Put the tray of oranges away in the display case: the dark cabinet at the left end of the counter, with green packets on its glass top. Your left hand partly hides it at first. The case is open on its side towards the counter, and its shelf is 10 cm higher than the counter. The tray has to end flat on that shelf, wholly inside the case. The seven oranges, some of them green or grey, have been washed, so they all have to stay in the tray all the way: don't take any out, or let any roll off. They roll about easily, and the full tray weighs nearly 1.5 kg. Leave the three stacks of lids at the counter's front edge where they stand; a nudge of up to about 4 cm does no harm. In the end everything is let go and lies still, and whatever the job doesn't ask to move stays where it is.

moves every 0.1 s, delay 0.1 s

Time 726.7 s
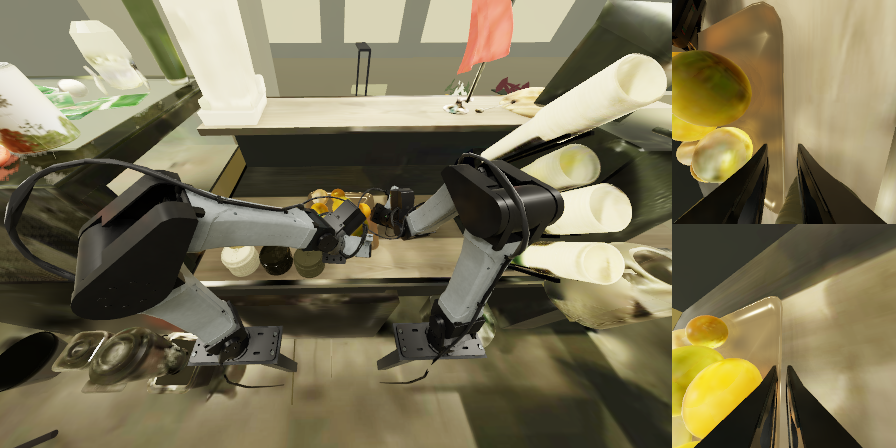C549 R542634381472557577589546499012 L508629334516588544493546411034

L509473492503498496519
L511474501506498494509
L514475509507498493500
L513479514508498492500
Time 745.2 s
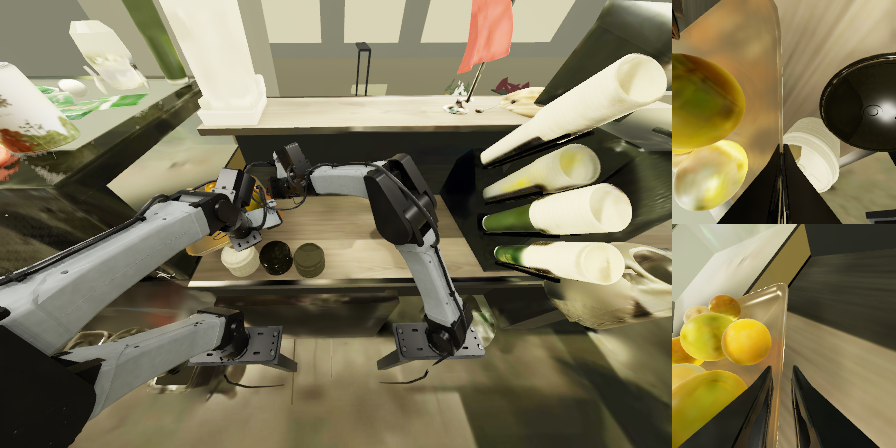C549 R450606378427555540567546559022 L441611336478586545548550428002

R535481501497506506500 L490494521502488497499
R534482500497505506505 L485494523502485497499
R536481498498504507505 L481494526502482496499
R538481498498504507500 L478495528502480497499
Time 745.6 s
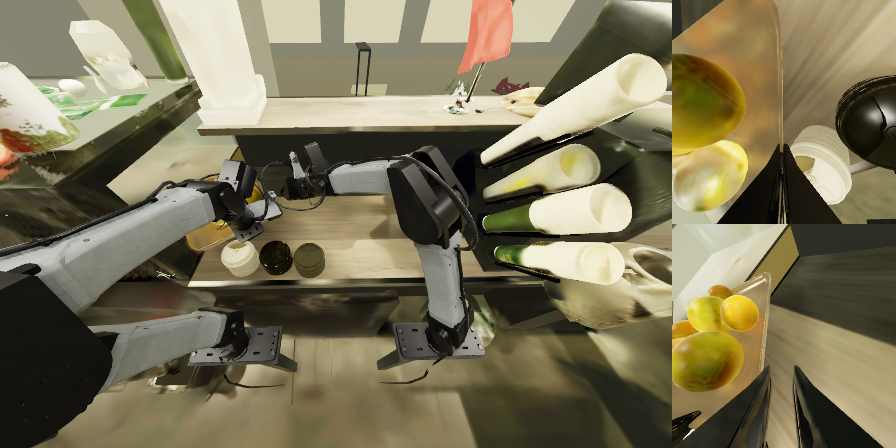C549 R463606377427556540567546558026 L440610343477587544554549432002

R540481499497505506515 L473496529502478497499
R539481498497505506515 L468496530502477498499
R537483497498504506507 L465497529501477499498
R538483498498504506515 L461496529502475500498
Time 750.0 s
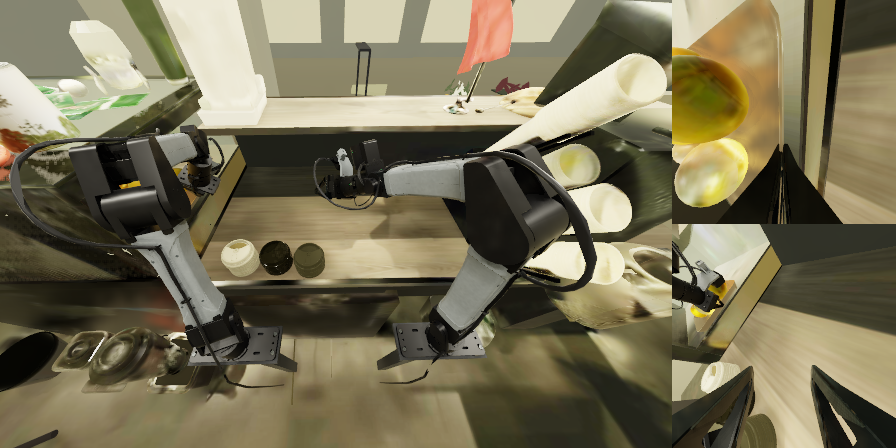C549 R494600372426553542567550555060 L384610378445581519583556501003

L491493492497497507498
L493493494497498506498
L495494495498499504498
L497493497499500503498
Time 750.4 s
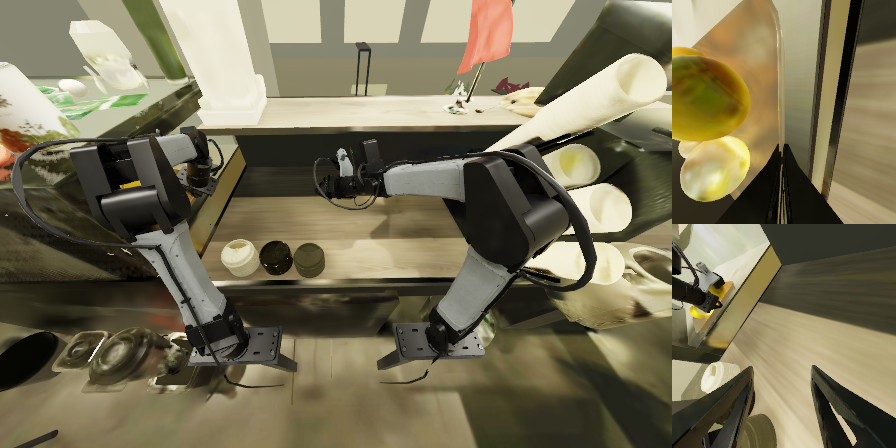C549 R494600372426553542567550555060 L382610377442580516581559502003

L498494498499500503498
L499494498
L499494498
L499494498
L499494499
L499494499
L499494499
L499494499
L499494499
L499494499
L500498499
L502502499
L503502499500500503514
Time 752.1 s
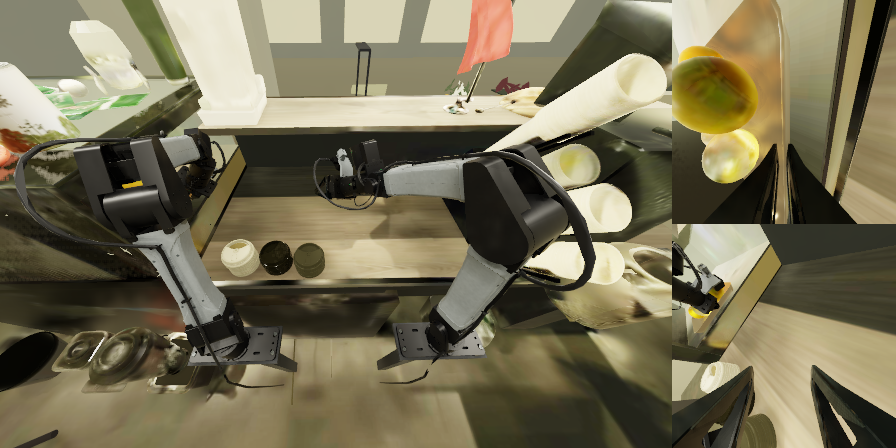C549 R494601372426553542567550555060 L380608374432573510573569498013

L520489505507501496500
L524485503507501495500
L527483501508501494500
L542496505508504488500
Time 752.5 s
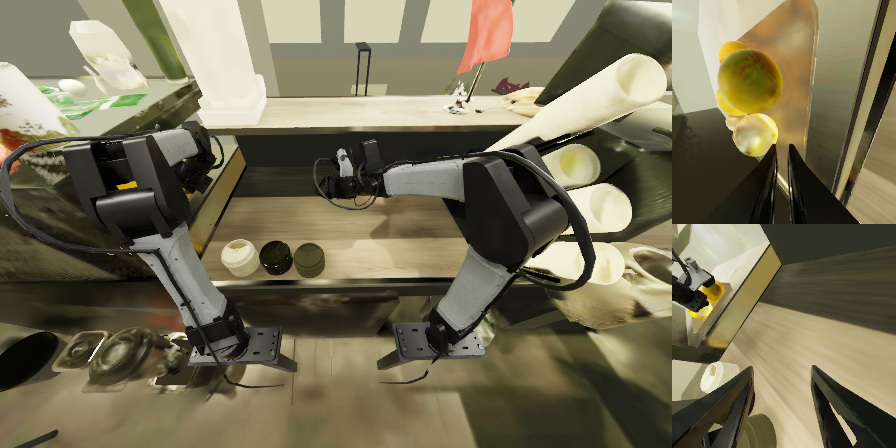C549 R494601372426553542567550555060 L379597371424564507564576500014

L552509509507505484500
L548521513506505482500
L546525514507505482509
L545527513507504481509
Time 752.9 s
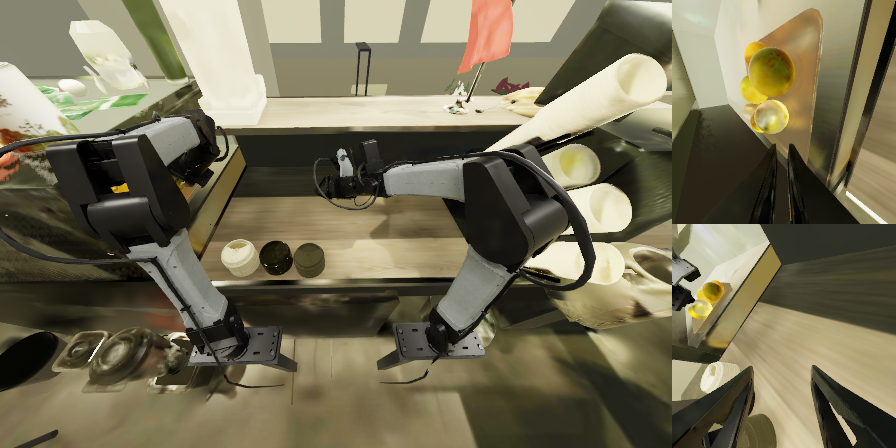C549 R494601372426553542567550555060 L386589368421561508561579500016

L547527511506504481500
L545529511506504480500
L540531512506503480500
L537532511506503480538
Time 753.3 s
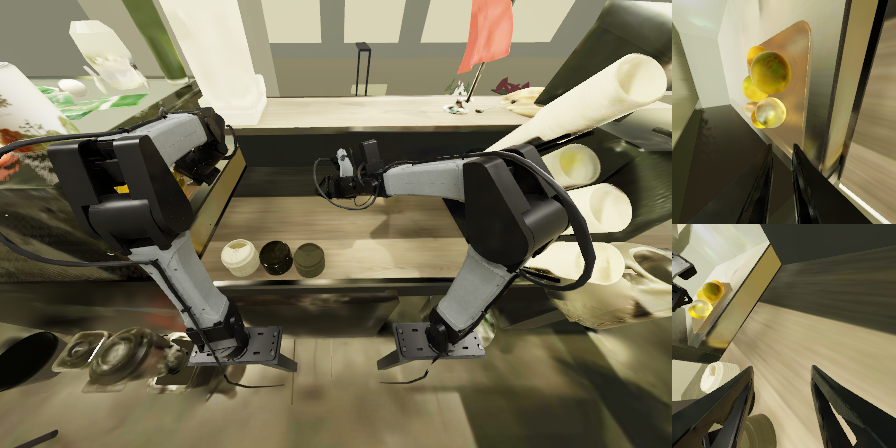C549 R494601372426553542567550555060 L392587367420560509560580500022

L536532512505503480538
L537531511505504480518
L537532511504504480500
L537531511504504480500
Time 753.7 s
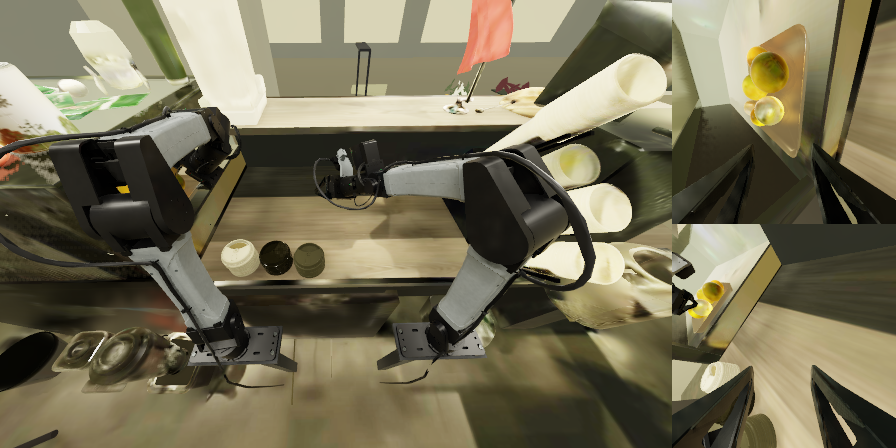C549 R494601372426553542567550555060 L395586367420560510560580501059

L536532511504503480500
L533533512504503480500
L530533512504503480500
L528533512504503480500
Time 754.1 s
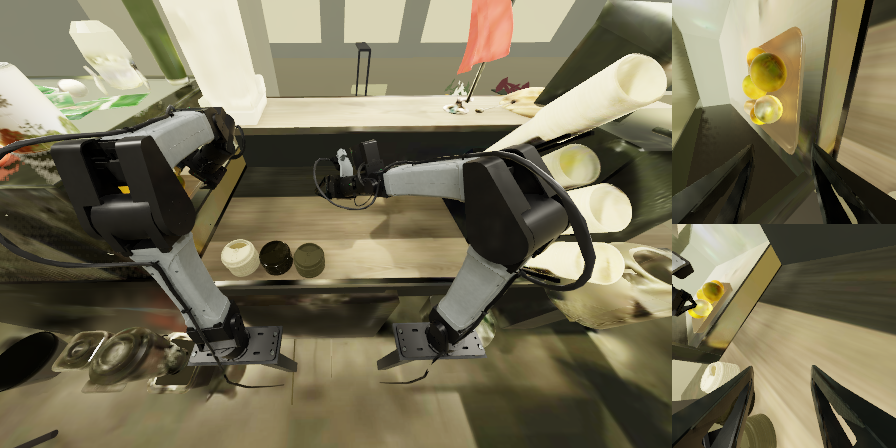C549 R494601372426553542567550555060 L397586367420560510560580501059

L528533512503503480500
L528533512503504480500
L528533513504504480500
L527533512503504480500
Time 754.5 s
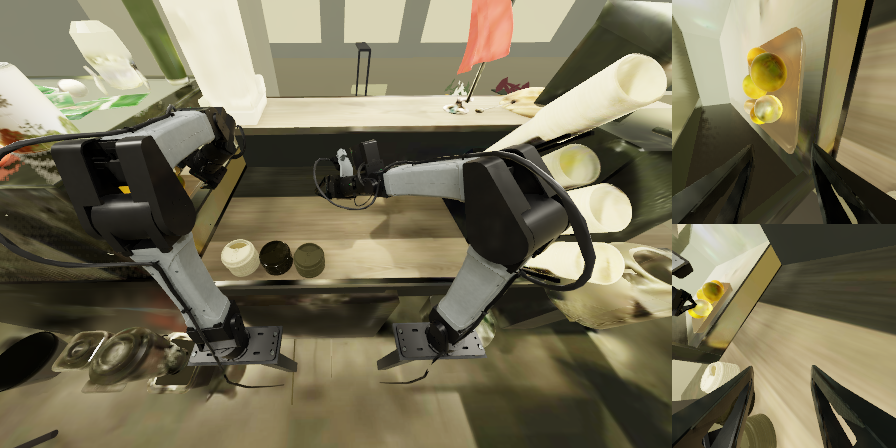C549 R494601372426553542567550555060 L398586367420560510560580503059

L523532510502504481500
L520530509500504483500
L517528507499504485500
L515525506498504487500
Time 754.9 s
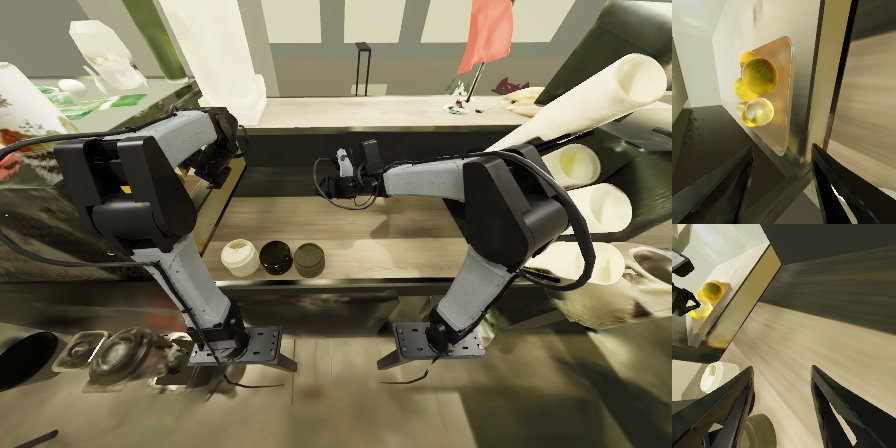C549 R494601372426553542567550555060 L401588368424564513565576505059

L512520504498504489500
L510516503499503491500
L508511502499502493500
L505507502499502496500
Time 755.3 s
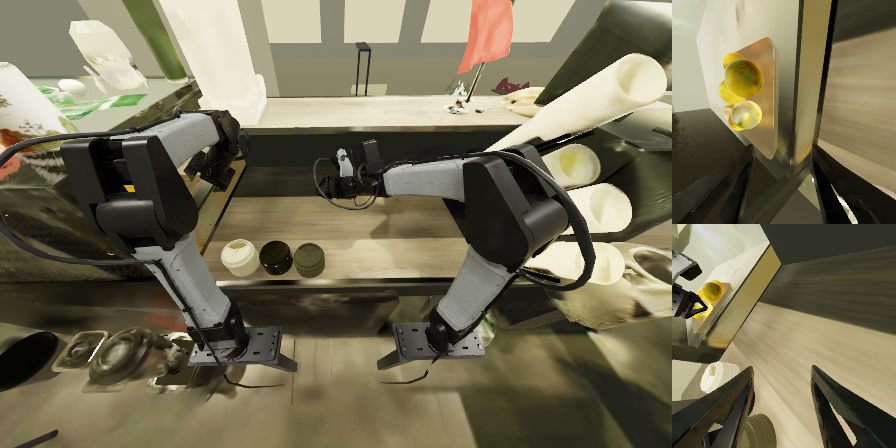C549 R494601372426553542567550555060 L403592369430570514571570503059

L502503501
hold
hold
hold
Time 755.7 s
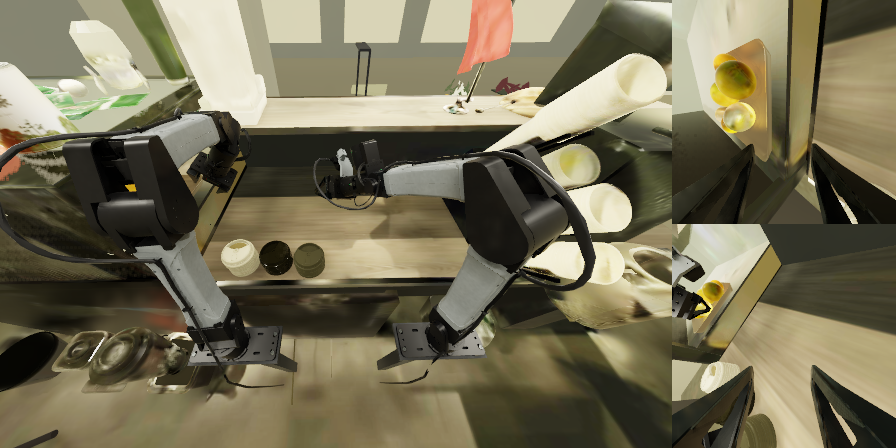C549 R494601372426553542567550555060 L404594370432572514573568502059

hold
hold
hold
hold
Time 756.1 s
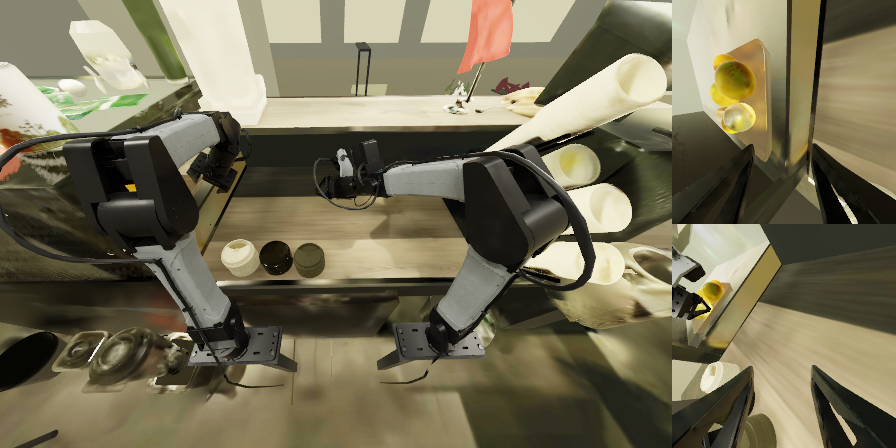C549 R494601372426553542567550555060 L404594370432572514573568502059

hold
hold
hold
hold
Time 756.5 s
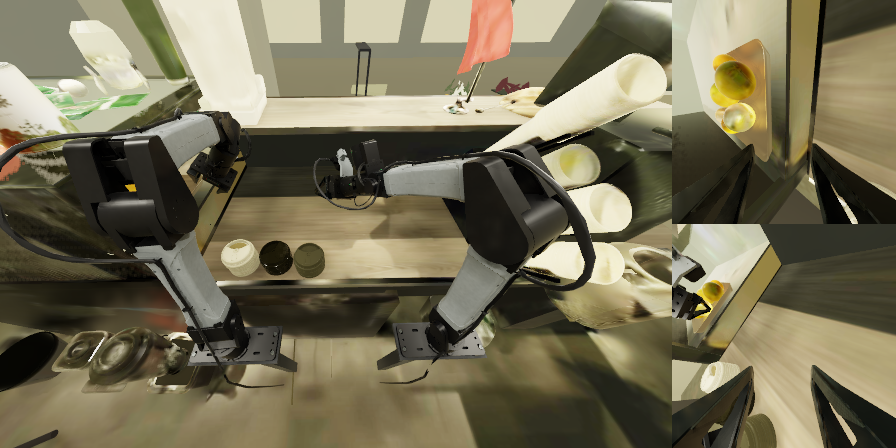C549 R494601372426553542567550555060 L404594370432572514573568501059

hold
hold
hold
hold
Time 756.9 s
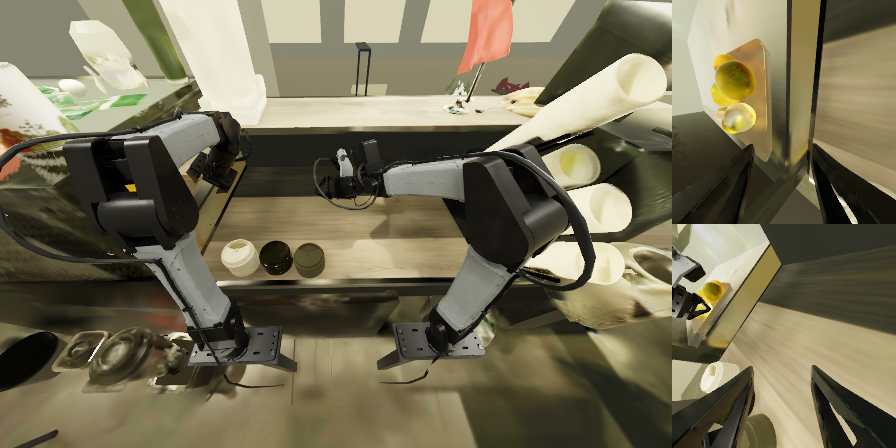C549 R494601372426553542567550555060 L404594370432572514573568501059

done
